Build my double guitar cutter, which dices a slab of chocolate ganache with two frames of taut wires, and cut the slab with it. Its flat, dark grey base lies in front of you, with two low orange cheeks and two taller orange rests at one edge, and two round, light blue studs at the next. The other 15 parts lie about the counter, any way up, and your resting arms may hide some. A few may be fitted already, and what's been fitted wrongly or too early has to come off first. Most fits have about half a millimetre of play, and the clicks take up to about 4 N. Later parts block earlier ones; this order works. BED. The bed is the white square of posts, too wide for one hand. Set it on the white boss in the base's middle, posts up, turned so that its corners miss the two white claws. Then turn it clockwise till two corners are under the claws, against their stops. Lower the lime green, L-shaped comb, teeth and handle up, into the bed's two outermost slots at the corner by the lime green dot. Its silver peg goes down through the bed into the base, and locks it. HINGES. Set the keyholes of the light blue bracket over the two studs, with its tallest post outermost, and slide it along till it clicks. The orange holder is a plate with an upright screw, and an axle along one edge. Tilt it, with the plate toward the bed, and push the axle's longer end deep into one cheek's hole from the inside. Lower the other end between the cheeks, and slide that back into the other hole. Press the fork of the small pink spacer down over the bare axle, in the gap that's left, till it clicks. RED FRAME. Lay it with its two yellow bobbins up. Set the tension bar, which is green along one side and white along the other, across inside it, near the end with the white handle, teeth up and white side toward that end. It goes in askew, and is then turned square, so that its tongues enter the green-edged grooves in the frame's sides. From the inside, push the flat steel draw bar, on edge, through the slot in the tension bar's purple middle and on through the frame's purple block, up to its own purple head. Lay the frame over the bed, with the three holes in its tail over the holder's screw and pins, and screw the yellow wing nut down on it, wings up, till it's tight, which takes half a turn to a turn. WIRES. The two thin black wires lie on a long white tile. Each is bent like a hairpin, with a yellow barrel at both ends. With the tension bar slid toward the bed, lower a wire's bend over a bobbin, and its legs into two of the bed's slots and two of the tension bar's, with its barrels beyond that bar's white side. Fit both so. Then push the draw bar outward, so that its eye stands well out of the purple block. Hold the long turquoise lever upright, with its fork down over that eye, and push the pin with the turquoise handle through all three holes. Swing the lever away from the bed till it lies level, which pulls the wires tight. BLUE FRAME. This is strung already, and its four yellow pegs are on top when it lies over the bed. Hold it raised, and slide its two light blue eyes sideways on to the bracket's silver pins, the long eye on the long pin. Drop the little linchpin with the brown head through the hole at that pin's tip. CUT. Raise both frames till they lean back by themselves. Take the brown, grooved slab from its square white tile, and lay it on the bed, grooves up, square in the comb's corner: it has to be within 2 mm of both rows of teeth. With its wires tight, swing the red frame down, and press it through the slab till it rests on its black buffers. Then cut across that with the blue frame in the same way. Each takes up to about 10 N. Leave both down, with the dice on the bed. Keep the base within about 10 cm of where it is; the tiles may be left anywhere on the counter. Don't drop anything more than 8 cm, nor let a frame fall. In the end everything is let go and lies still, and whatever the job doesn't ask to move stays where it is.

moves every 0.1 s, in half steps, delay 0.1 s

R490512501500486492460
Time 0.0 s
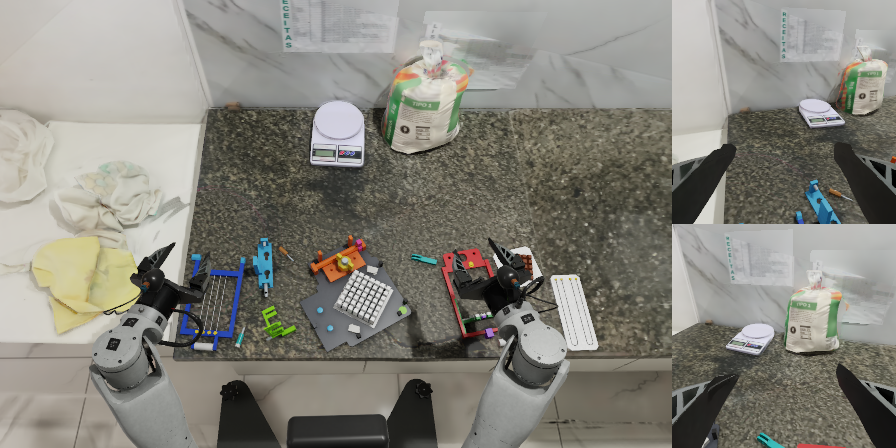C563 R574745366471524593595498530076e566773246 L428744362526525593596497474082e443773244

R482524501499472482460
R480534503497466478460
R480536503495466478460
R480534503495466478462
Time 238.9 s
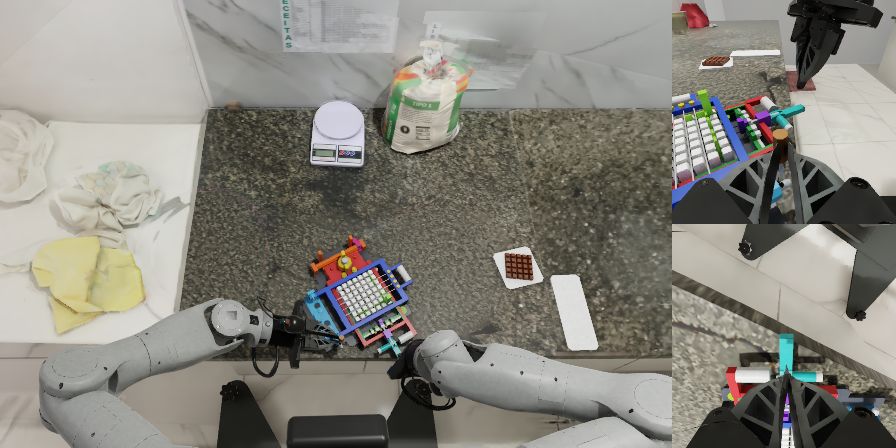C563 R544795319484594529414501449002e619697272 L508790327593538499499500400010e397720286

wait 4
L500504500
L498508498498500500490
L498510498
L500510498
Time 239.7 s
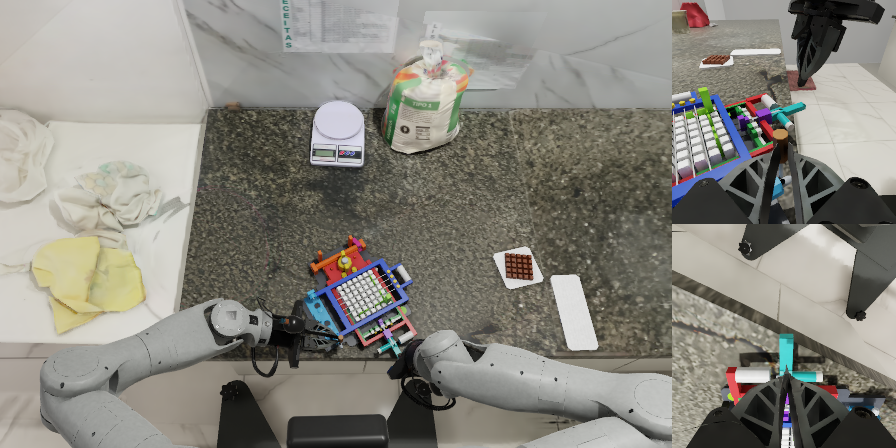C563 R544795319484594529414501449002e619697272 L507791327593538499499500400010e397720286

L500508498
L500510498
L500510500
L502510500
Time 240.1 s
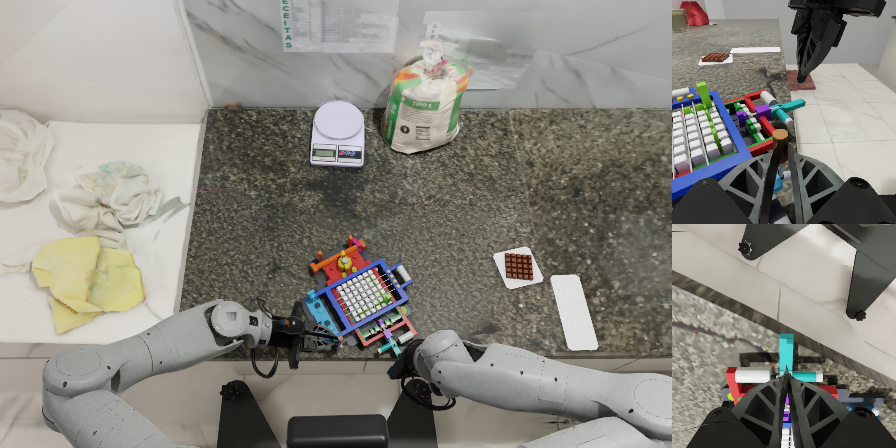C563 R544795319484594529414501449002e619697272 L507793327593538498498499400010e398721286

L500506500
hold
hold
hold
R504500530500500498527 L500506500
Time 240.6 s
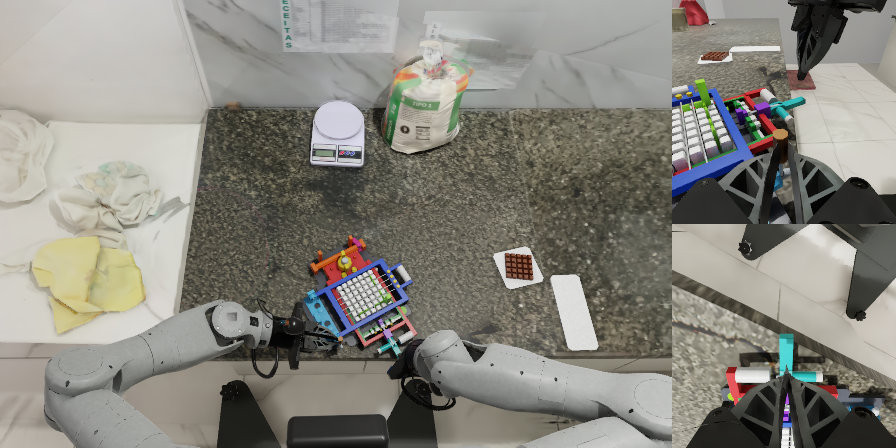C563 R544795319484594529414501449002e619697274 L508793327593538498498499400010e398721287

R505498558498500498527 L502512500
R508494572500500498515 L502514500
R508492574 L502512500
R508494574498502500500 L502512500
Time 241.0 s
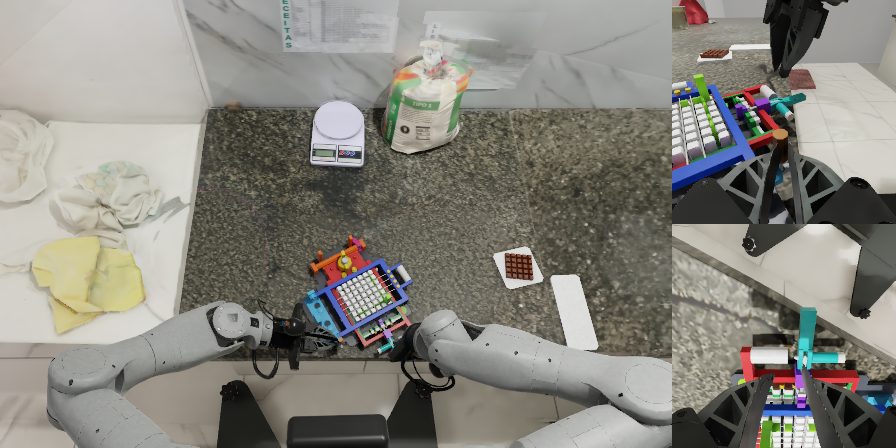C563 R545795331485595527414501449028e616694280 L508796327593538498499499400010e399722287

R508494572 L502512500
R508496574 L502508500500500502514
R508496574498502498500 L502502500500500502509
R508496570 L502498500500500500506
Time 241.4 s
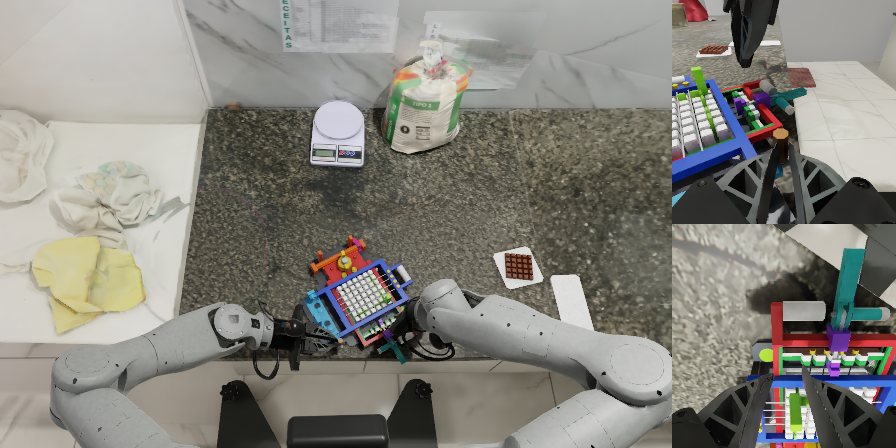C563 R546794345485596526413500450028e611692287 L508798327592539498498499400019e399723287

R508494572 L484492501
R508496570498500498500 L468486502
R508496566e464482538 L462484504
R507496542e473482526 L476488503
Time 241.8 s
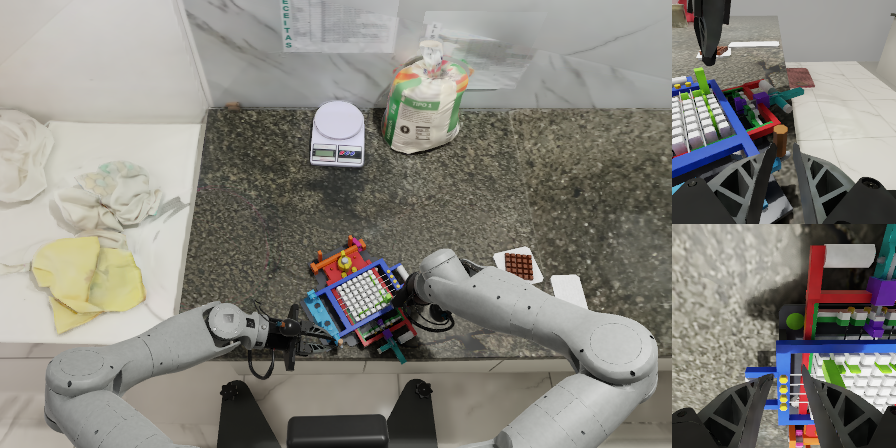C563 R547793358486596524414500450028e605690293 L503796327592538498498499400019e398722286

R510498533 L490494503
R506498534 L496498500
R506498534498502498500
R504498528
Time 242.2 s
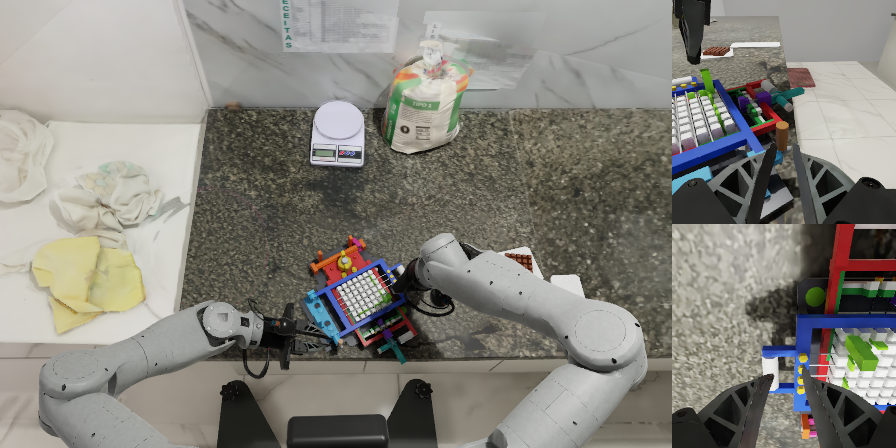C563 R548792365487596524413500450028e601688297 L502795327592538498498499400019e397721285

R501498522
R501500516
R501500514e483486511
R501500514e481484511
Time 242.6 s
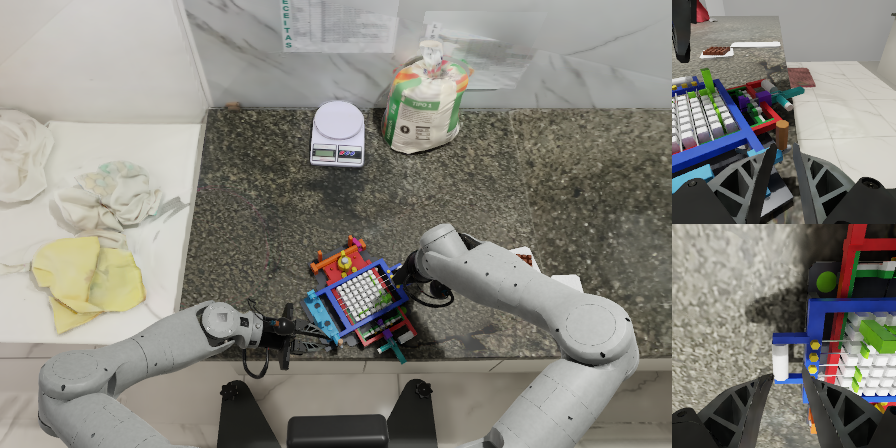C563 R548792368486596523413500451028e599688299 L502795327592538498499499400019e397721285

R505498516
R505498514
R503500510
R502502504
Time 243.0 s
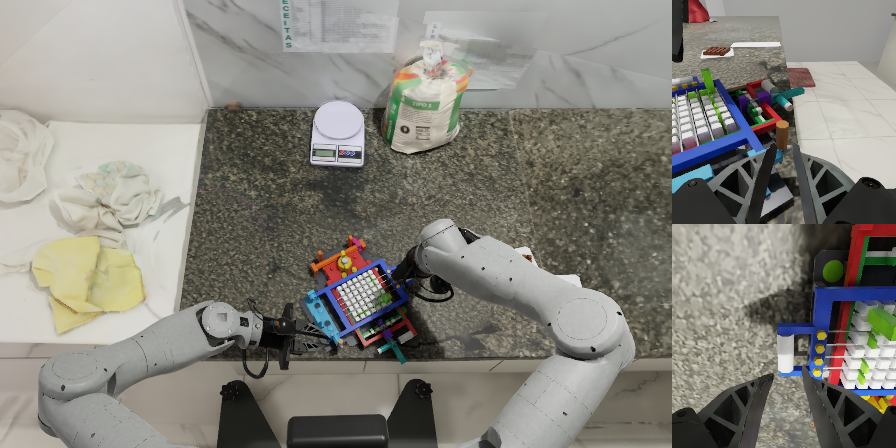C563 R548792371487596524413500451028e597686301 L502795327592538498499499400019e396720284

hold
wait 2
R498524502498500500500 L474488502
R496548504496500498500 L446476501
R496548502 L444478507
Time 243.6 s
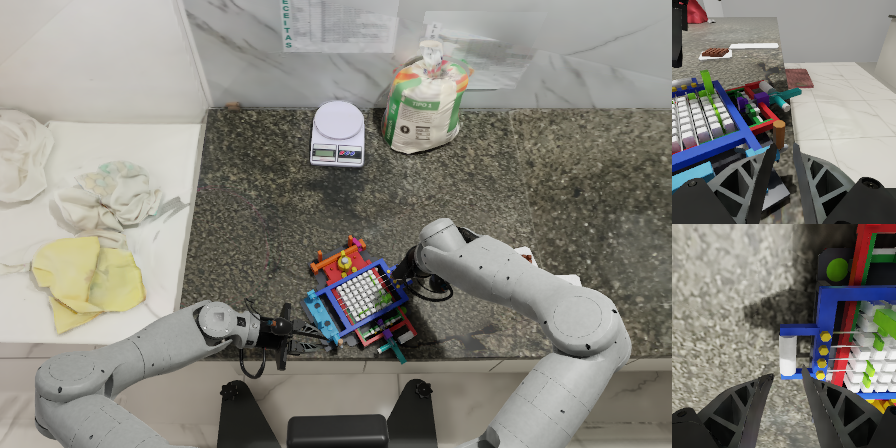C563 R548797371487597522413500451028e595688303 L497793326592538497498499400019e395719282

R496538504 L444478507
R496534506 L438474504
R496528504 L444478505
R498514502500500500480 L444478507
